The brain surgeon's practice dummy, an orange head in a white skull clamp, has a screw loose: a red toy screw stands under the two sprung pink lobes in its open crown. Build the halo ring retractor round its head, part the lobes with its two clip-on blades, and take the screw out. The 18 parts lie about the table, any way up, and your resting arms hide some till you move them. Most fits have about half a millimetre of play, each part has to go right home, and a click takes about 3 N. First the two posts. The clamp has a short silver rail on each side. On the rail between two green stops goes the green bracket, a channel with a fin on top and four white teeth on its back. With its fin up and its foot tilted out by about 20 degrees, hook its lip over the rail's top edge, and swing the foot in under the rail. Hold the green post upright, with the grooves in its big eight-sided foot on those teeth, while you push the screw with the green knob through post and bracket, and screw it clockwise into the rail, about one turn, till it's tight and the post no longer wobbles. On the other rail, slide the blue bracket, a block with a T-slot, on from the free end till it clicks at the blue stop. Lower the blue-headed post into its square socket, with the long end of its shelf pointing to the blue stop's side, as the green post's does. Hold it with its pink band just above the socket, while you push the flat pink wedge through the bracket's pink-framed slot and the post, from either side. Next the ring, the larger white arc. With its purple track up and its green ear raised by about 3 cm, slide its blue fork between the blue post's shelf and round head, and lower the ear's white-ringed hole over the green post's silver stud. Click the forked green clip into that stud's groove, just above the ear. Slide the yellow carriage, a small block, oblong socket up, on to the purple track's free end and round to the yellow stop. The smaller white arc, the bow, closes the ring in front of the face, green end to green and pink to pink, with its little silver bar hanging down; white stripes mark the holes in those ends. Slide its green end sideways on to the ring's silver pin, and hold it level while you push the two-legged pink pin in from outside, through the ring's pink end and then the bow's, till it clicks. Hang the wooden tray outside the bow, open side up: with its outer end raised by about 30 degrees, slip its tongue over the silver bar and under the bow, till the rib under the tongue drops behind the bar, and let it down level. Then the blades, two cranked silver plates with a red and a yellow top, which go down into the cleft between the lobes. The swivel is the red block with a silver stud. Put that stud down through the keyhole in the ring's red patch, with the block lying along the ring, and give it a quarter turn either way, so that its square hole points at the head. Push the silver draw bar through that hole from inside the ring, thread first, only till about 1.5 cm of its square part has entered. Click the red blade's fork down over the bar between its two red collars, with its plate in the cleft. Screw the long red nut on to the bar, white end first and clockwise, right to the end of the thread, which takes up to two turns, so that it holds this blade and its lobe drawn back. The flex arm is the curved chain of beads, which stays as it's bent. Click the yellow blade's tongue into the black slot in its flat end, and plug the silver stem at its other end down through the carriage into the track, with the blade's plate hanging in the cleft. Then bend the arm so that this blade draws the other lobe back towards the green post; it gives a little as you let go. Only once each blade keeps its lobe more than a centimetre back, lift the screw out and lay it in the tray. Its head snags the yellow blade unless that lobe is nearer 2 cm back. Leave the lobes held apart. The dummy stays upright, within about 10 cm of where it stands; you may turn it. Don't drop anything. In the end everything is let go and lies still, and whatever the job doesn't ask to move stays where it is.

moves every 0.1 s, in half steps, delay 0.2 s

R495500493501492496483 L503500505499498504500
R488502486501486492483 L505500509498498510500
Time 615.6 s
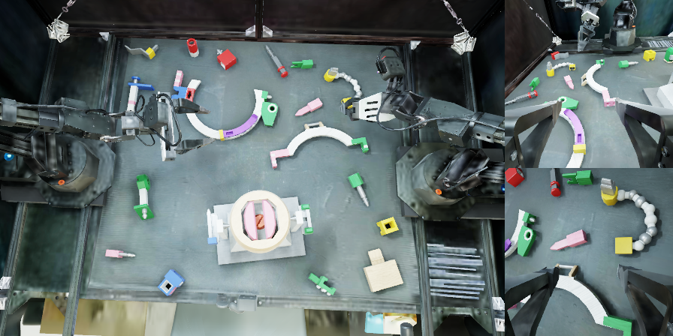C575 R562729352452577543412460473060 L477709330595528515487492599059

R475500469505468485490 L509492516497494518500
R460496459508454479500 L516478527496490522500
R451492445510440477500 L511466530493488529500
R448492436510434475500 L503456533492488535500
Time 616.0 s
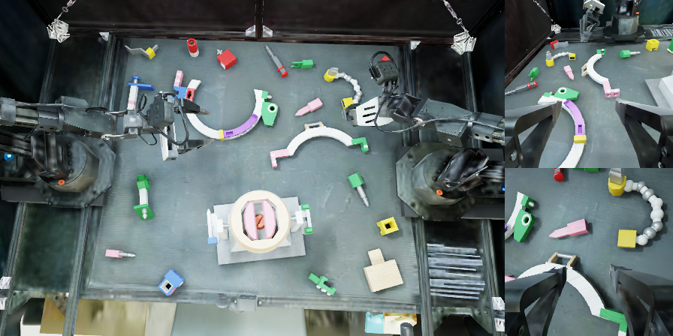C575 R561730348453580537414467462043 L477712331591538516486493599059

R451490431512430476500 L487444528492486537500
R454488427512430478500 L473438526490486537500
R459488422510430479500 L458428519488486536500
R461486420509430481500 L445424513485486538500
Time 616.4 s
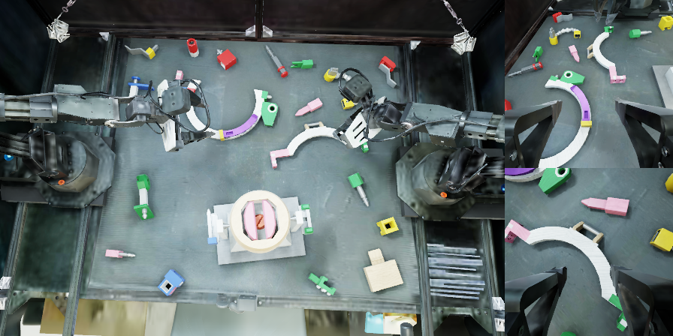C575 R555731336455586523433484427043 L476709334578560518482494598059

R465486417509428483500 L429414502486488536500
R468484415509428485500 L417408496486490536500
R474484412506428487500 L403406487486490536500
R481484411506428487500 L394404482486492536500
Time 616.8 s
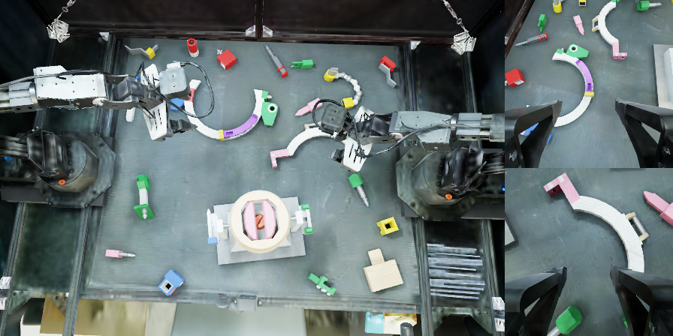C575 R550731322460591508471496404043 L466699334559579516478497597059

R485482410504426489500 L396410480487494530500
R489480409504426489500 L404420482487494526500
R493480408504428490500 L429438486493494517500
R500480407503426492500 L451452492496496510500
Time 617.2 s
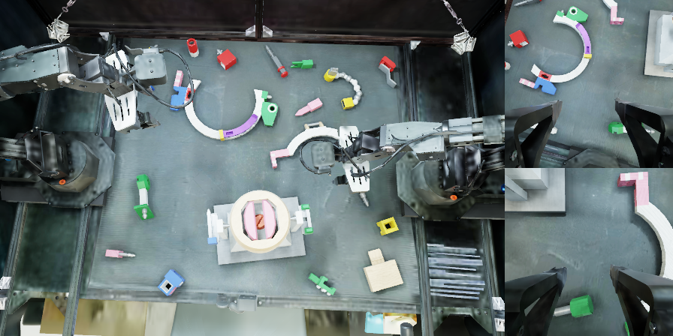C575 R549729305471595493523500403043 L446685330536593508475501597059

R504476405501426494500 L476468498
R508476408499426494500 L491478503
R514476407499426494500 L499484504
R520476408497426495500 L501484506
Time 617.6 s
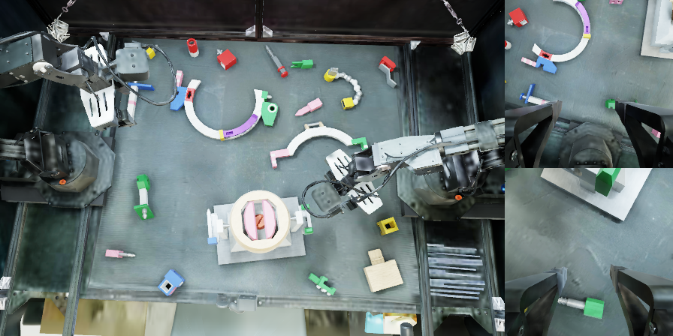C575 R551728290483597483565498424043 L440681328530595507475501597059

R523474411497426495500 L501484504
R523472413494426497500 L503484505
R511476421496424499500 L503484505
R496478428496426501500 L503484507
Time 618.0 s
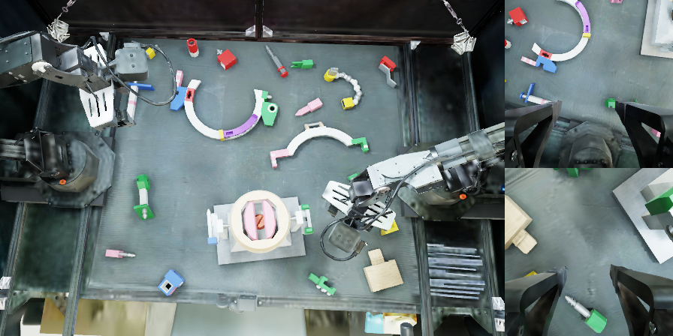C575 R555726277495597478590495457043 L440681328530595507475501597059

R474484439498426502500 L503484505
R461488445499426504500 L503484507
R448494449499426506500 L503484505
R441500451497426506500 L503484507
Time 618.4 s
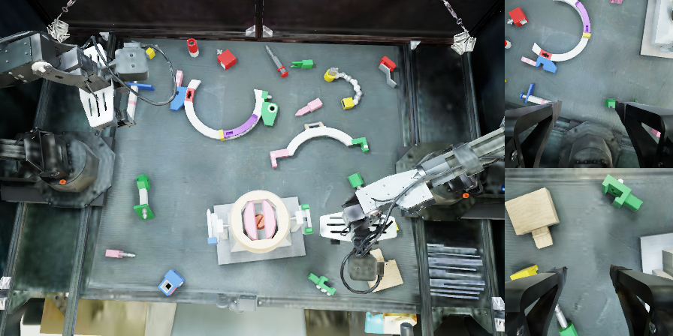C575 R554724267507597478600493503043 L440681328530595507475501597059

R439506451497426504500 L503484507
R441510453497426504500 L503484507
R445514452495426503500 L501486506
R447516452493426503500 L501486506
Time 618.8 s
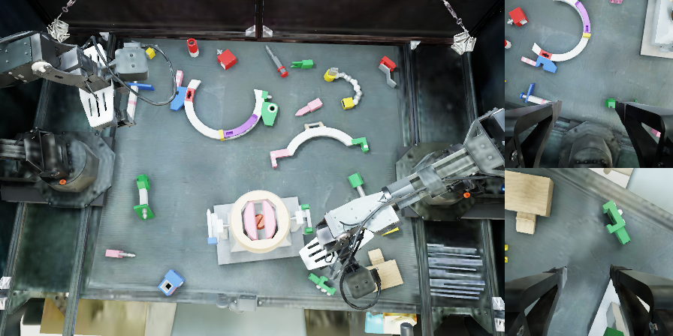C575 R545727259516597482587495549043 L440681328530595507475501597059

R460522459493444503500 L501488506
R475530465493460503500 L501490504
R488524478495480503500 L501490504
R493516483495490505500 L501490504
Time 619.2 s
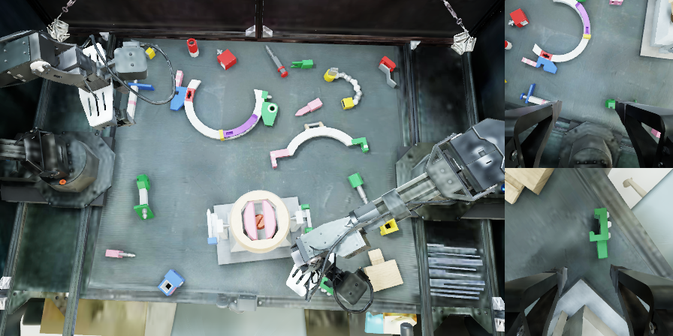C575 R537735252524596488558496581043 L440681328531595507475501597059

R496500487495498505500 L501490504
R497492491 L501490504
R503488496 L501492504
R503488496 L499496504
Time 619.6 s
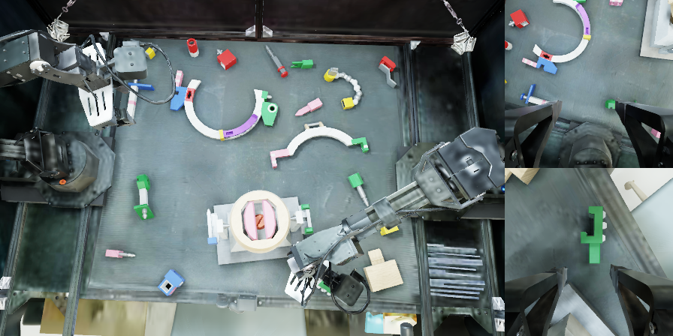C575 R536739250522597488556498583043 L440680328531595507475501597059

R503488496
R502488498
R503488496
R502488498
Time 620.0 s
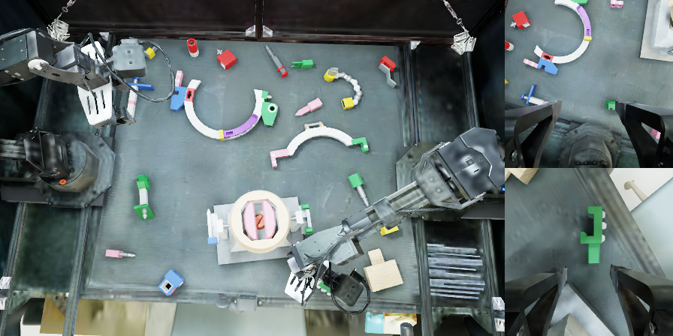C575 R536739250522597487556498583043 L440679329532594508474501597059

R503488496
R503486496
R502486498
R503488496
R503486496
R501486496
R501486496
R501486496
R501486496
R501486496
R501486496
R501486496
R500486498
R500488498
R498488500
R498488500
R498488500
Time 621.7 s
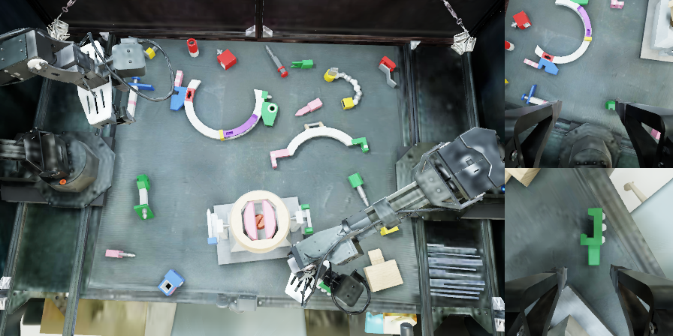C575 R536739250523596487556498583043 L440679329532594508474501597059

R501494496
R499498494
R501506494
R501510492
R501514492
R503516492
R505522495
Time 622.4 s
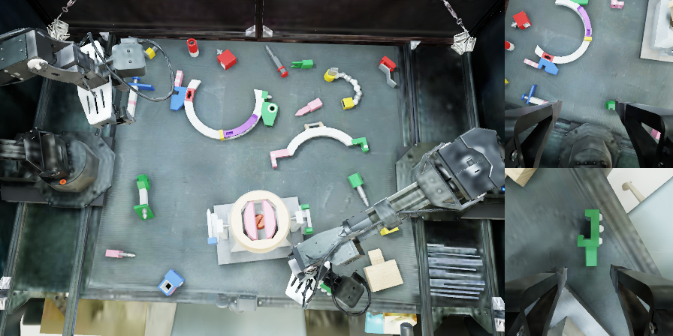C575 R536739248521597486556500583043 L440679329532594508474501597059

R505524495
R505524495
R505522497
R504522499
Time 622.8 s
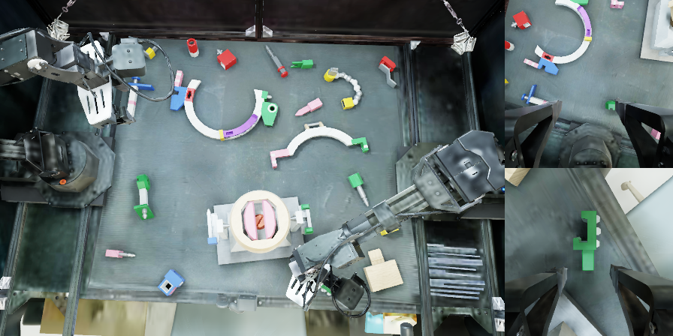C575 R536741247521597486556500583043 L440679329532594508474501597059

R506522499
R507524497
R507520497
R508522499
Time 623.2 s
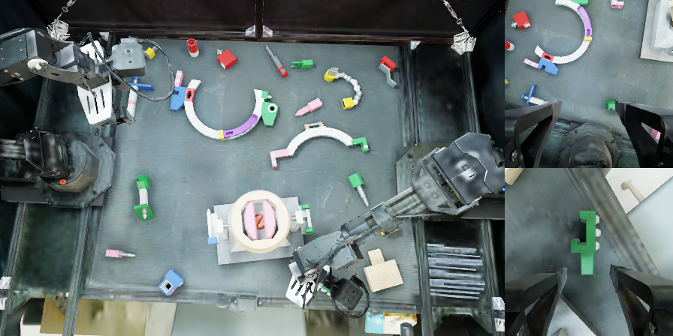C575 R537744247521597486556500583043 L440679329532594508474501597059

R506522499
R509524497
R506522499
R506516499
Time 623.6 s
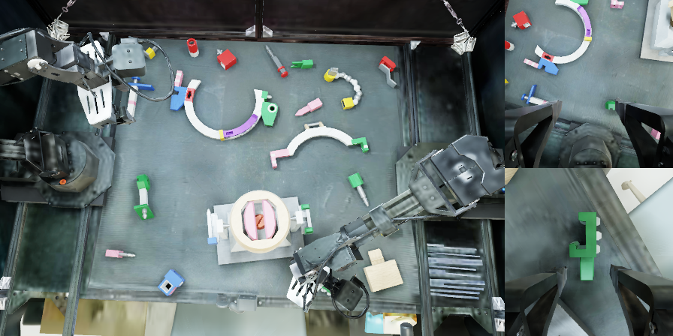C575 R537747247521597486556500583043 L440679329532594508474501597059

R504512501
R504508501
R504508501
R504508501
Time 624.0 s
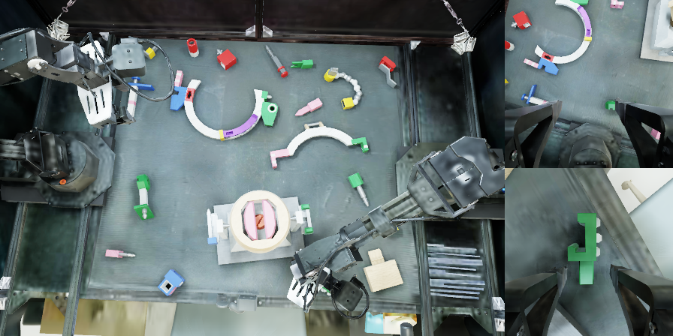C575 R538748246521597486556500583043 L440679329532594508474501596059

R504508501
R504508501
R504506501
R504508501
R504508501
R502506500
R504508501
R504508501
R504508501
R504508501
R504508503
R504506501
R504506501
R502504500
R502504500
R502504500
R502504500
R502504500
R502504500
R502504500
R502504500500502500460
R502504500500502500460
R502504500500502500471
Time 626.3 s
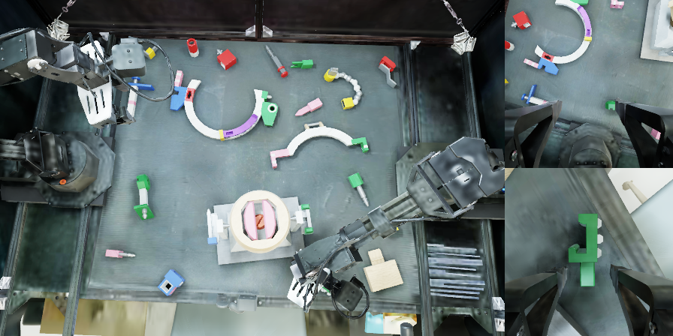C575 R538748246522597486556500583036 L440679329532594508474501596059

R502502500500500498487
R502502500500500498487
R500502500500502500487
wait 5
R502498500 L510500514505496497500
R502494500 L519500530507490493500
R493460505 L538500563519480483500
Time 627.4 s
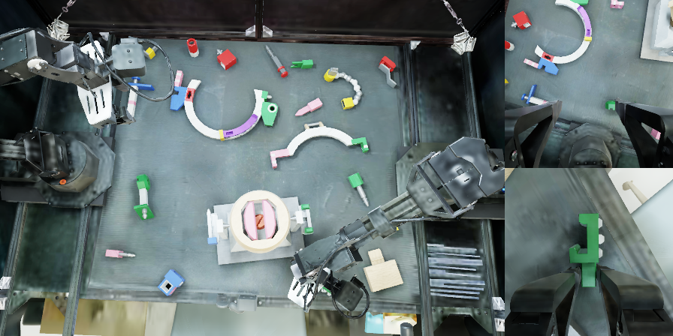C575 R538748246522597486556499583014 L440679329532594508474501596059

R486430510 L551500592528472476500
R467398503495520495490 L561496618538468470500
R450384496491540490490 L564490635543468465500
R441380490487556482490 L565476641549474460500
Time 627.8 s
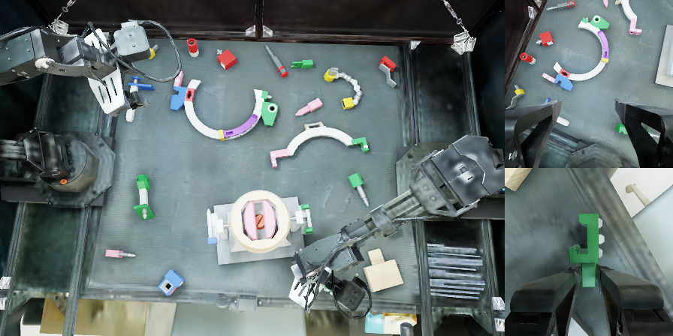C575 R539744247524596487556497583014 L447677340542588524461494592059

R438380485484564475490 L565468641554478458500
R442376486483564471490 L568456625556490457500
R447376489482564464490 L570448611558502457500
R451362500482560460490 L574448580556518457500
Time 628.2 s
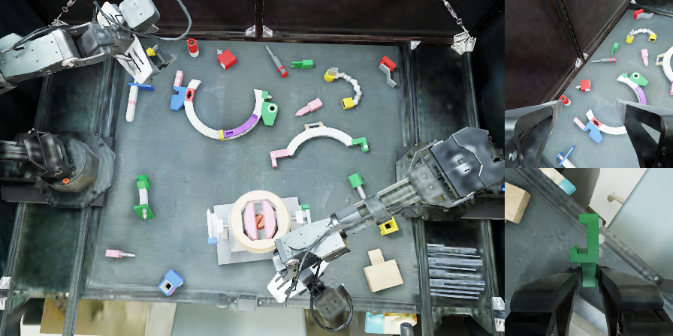C575 R530723244531590470582490556014 L461671367557559557441481579059

R454352508483558459490 L578452552553530460500
R458370529478556460490 L578474505544546469500
R462392546476554461490 L578496473537558476500
R459432562473556465490 L566526436523568484500
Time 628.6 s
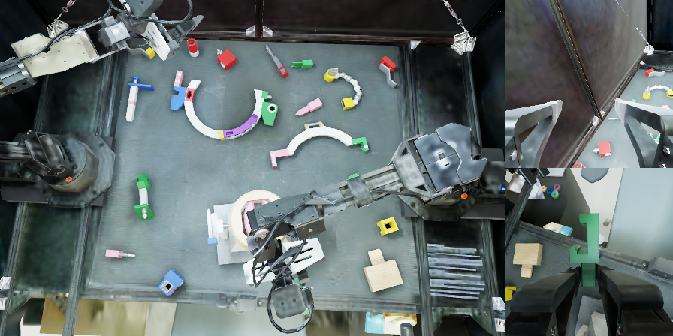C575 R523701244539578450592470524014 L474661377577522560446471579059

R456458568473556469490 L554550412513576494500
R457480572471560471490 L531576392503578505500
R459484576468562472490 L512590382492578511500
R460480580468564474490 L501598387484576513500
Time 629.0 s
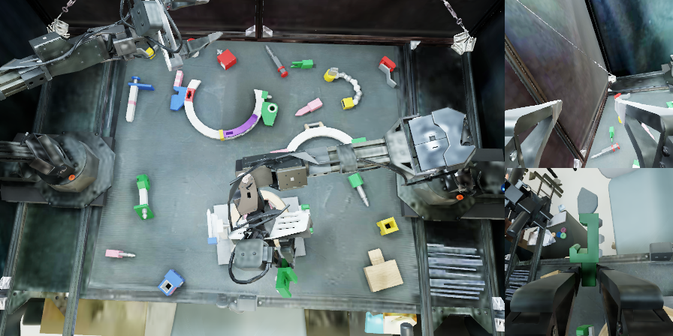C575 R517695254534561428587450499014 L484665364597509524480466592059

R459474584470566477490 L500600394477574514500
R460474591470566477490 L518598418476572512500
R462474595468566476490 L535594437474572510500
R465476599467566478490 L538580458476564500500
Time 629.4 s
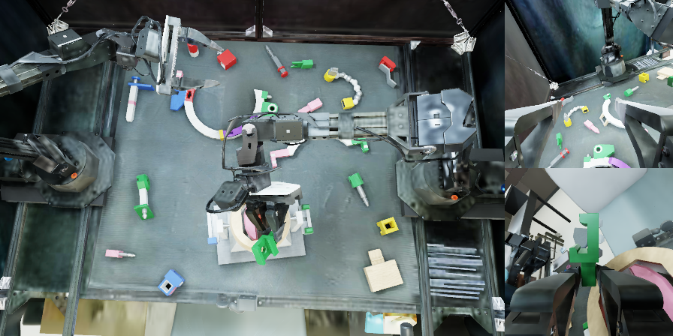C575 R510696268512542410570433478014 L485682346596517478526477594059

R466478606467566478490 L530572469476558496500
R471480611469566479490 L516552478481542495500
R475482613469566479490 L508534487485530493500
R479486620469566480490 L503512494493516493500
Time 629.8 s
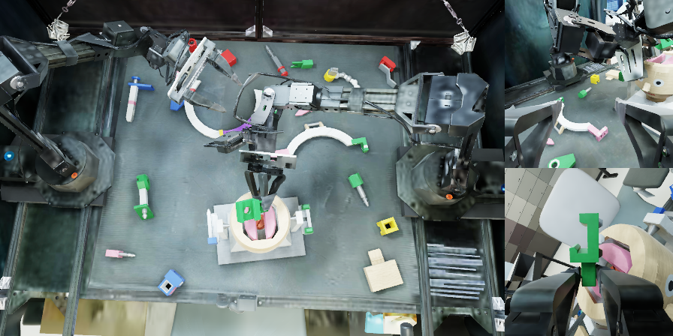C575 R505696284481526405546417468014 L490696339581512443558491581059

R485488623467566480490 L500498498497506495500
R494492629467568482490 L500490500
R500494632467568482490 L502490502
R507498623470562485490 L502490502
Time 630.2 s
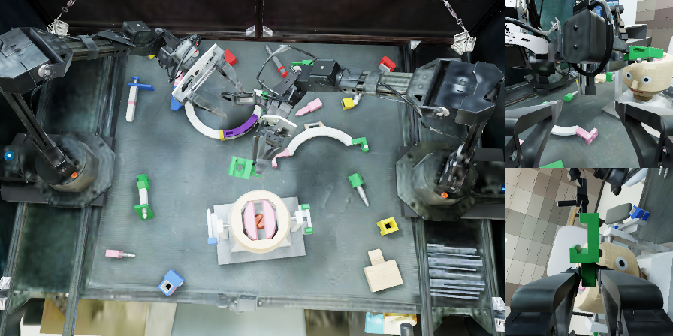C575 R502697304448514416519406472014 L490699338577509437563493577059

R511498615472556487490 L500492500
R513496588479542490490 L500492500
R513494565487530496490 L500492500
R508490536494516499490 L500492500
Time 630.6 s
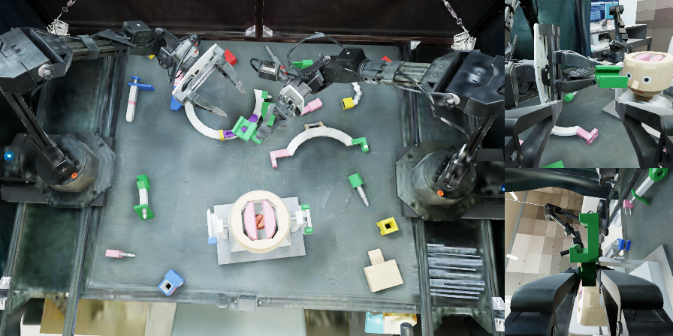C575 R503699321426509433501401485014 L490699338577509437563493577059

R503486519500508502490 L500492500
R502484511 L500492500
R503484509 L500492502
R503484509 L500494500
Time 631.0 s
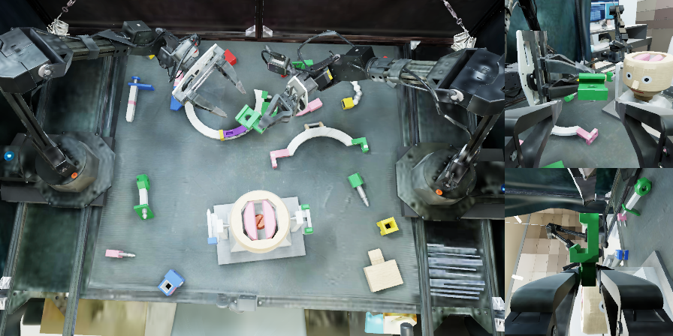C575 R504700326421509440497401489014 L490698338577509437563493577059

R503484509 L500494500
R503484509 L500494500
R502484511 L498494500
R503484509 L500494500
R502484511 L500494500
R503484509 L498494500
R502484511 L498494500
R502484511 L498494500
R503486509 L498494500
R502484511 L498494500
R503486509 L498494500
R503486509 L500496500
R502484511
R502482511
R502484511
R502484511
R502484511
R502482511
R502484511
R501486506
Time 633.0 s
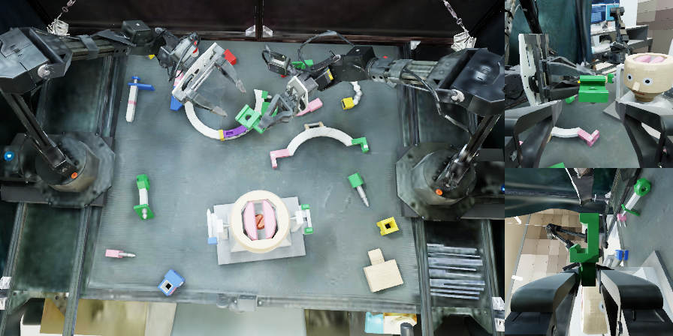C575 R504700326420509440497401489013 L490698338578508438563492577059

R501488506
R501488506
R501490506 L510506490500500498500
R501490506 L520510479
R501488506 L527514470498500498500
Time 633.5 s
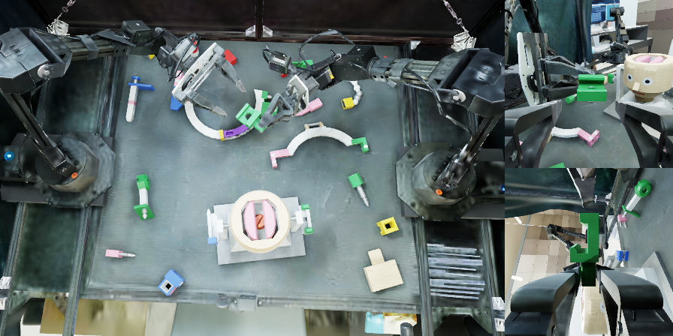C575 R504700326420509441497401489013 L491697339578508438562491578059

R499490504 L529518462
R499490504 L521520469498502500500
R501492504 L519520475
R501492504 L516518480
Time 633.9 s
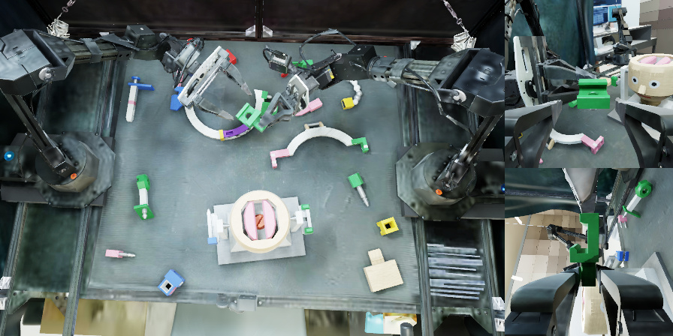C575 R504700326420509441497401489013 L495697335579506439561488578059

R499490506 L516518480495502503500
R499492504 L516518478495504503500
R501492504 L516516478497504504500
R501492504 L518512479
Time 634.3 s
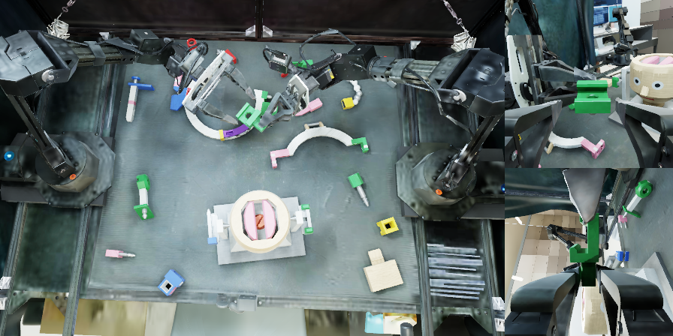C575 R504699326420509441497401489013 L497698334579506439561489579059

R501492504 L515512484
R499492506 L512508490
R499492504 L510508491
R499494504 L507508493
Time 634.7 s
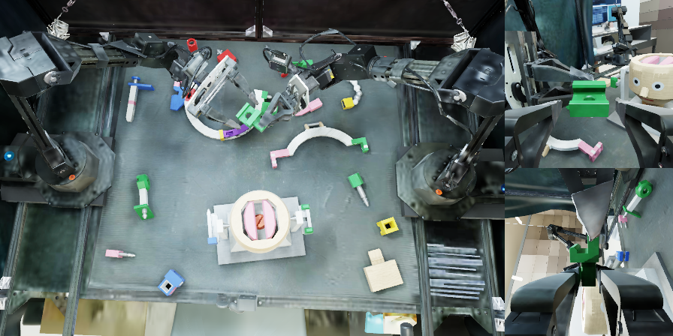C575 R504699326420509441497401489013 L498699332579506439561489578059

R499494504 L508508491
R499494504 L508508491
R499494504 L508508491
R499494504 L508508491
R499494504 L508508491
R499494504 L505504493
R500494502 L505504497
R500494502 L505504497
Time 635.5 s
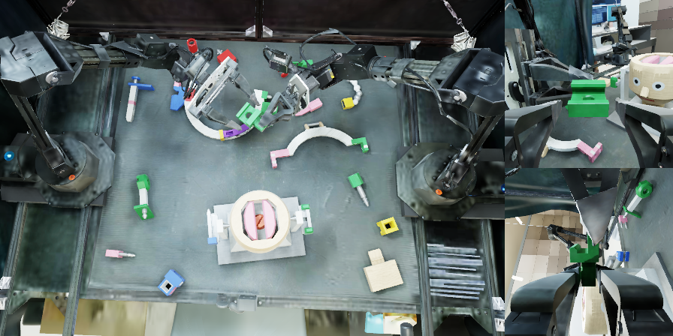C575 R504699326420508441498401489013 L498700331579507439562489578059

R500496502 L503506494
L503504496
L503504494
L503504494
L503504496
L503506494
L503506494
L503504496
L503502496
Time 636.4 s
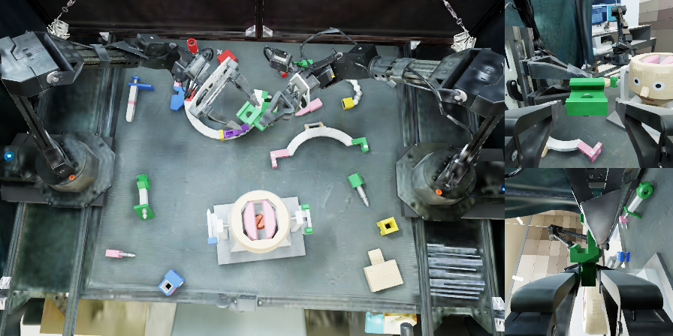C575 R504699327420508441498401489013 L499700331579507439562490578059

L503502496
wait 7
L500500500500500500460
L500500500500500500460
L500498498500500500460
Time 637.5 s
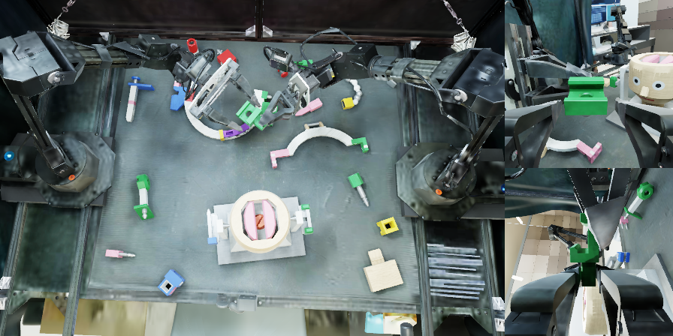C575 R504699327420508441498401489013 L499700331578507438562490578053

L498500498500500500461
L498500498500500500461
L498502500500500502461
hold
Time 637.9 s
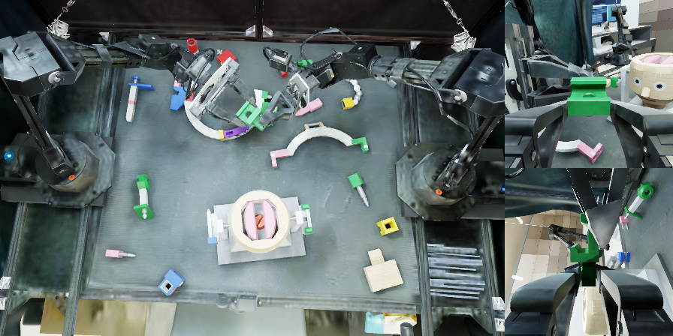C575 R504698327420508441499401489014 L499700331579506438562490578040

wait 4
R500500500498500500514
R500500502498500500513
R500500500500500500510
hold
R497502491
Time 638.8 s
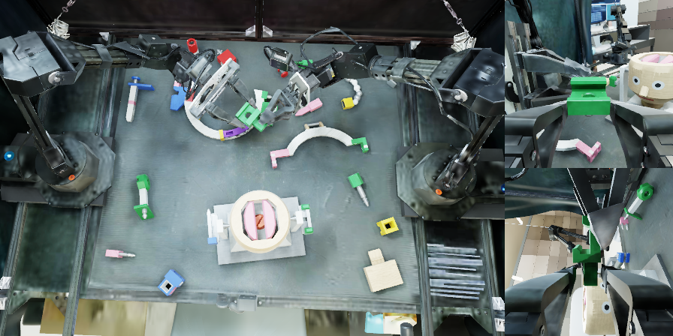C575 R504698327419508441499401489025 L499701331578507438562491578040

R499502494
R497502491
R499502492
R497502491
R497502491
R497502491
R497502491
R497502491
R499502494
R499502496
R499500496
R499500496
R499500494
R499500494
R499502496
R499500494
R499500494
R499500496
R499500494
R499500494
R499500494
R499500494
R499502496
R499500494
R499500494
R499500494
R503500496
R506500499
R513500504
R519500509
R536496524
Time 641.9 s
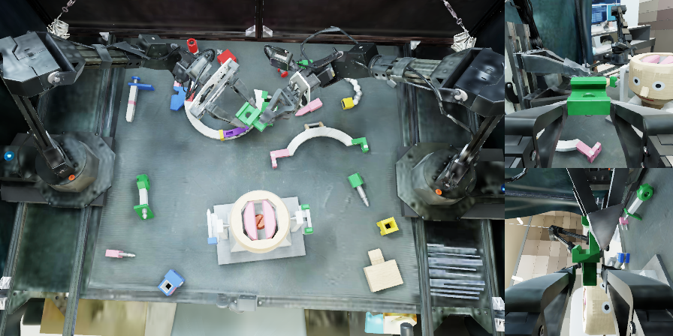C575 R504698327420508441499401489025 L499700331578507438562491578040

R553496535
R553498533
R544500526
R527500511
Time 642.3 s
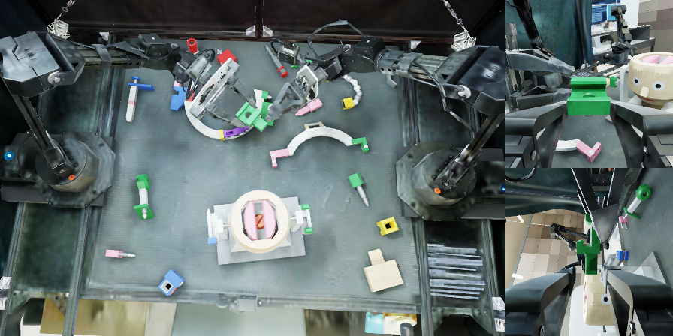C575 R511697333420508441500401488025 L499700331578507438562491578040

R516504501
R509504497
R509504497
R507502497
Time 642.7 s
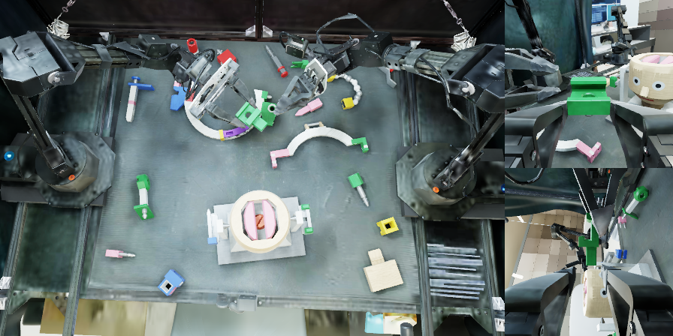C575 R513697334420508441500401488025 L499700331578507438562491578040

R507502497
R507504497
R507504497
R507504497
R507504497
R507504497
R506502499
R504500501
hold
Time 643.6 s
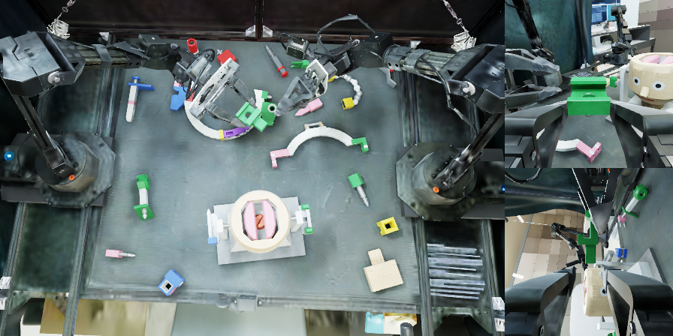C575 R514697334420508441499401488025 L499700331578507438562491578040

hold
hold
R500502502494508501516 L504492490492498499490
R497500506489516502516 L507486485484494499490
R496500510485528504510 L509474469470488499490
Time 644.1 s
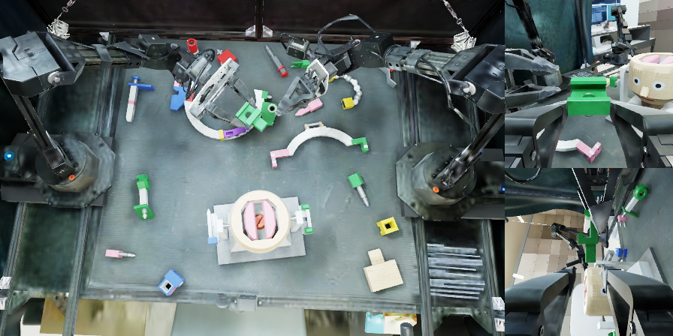C575 R514697334419507441499401489028 L499700331579507439562491578040

R497502516483536505500 L509464457455482500490
R500506514485534504500 L508462453443476502490
R502508513487528502500 L505464456436472505490
R499508504494514499500 L497474469434468507490
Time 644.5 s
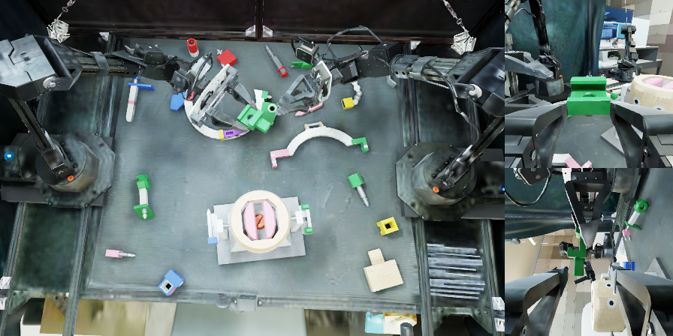C575 R514697336411501455499400498041 L501696327584495446555506584040

R498504498 L489486480434466509490
R497502493 L476504496435464511490
R497504491 L467516503437464514490
R497504491 L465524514439462514490
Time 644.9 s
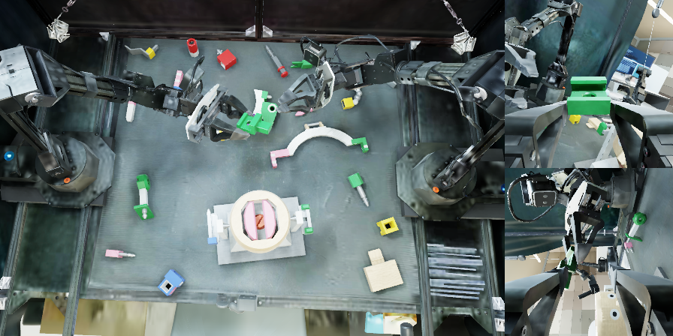C575 R515698338407500464499400502041 L500691322593481468537542583040

R497504493 L466526521439462512490
R497502491 L483520530440460506490
R497504491 L498508534443458502490
R497504491 L515500533444456496490
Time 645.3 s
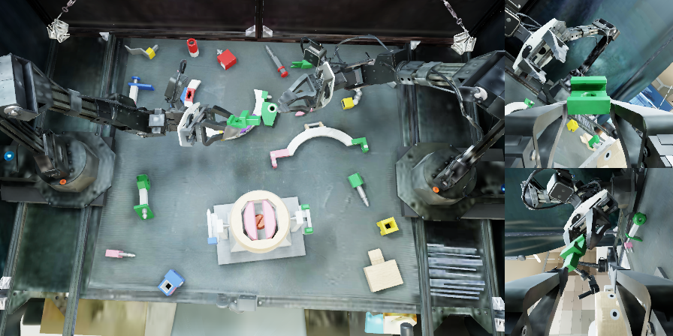C575 R515698338407500464499400502041 L494693327598481503513576564040

R497504491 L527494531444456493490
R497504491 L529496519443458490490
R495504493 L527512509438460494490
R497502493 L519530493442466496490
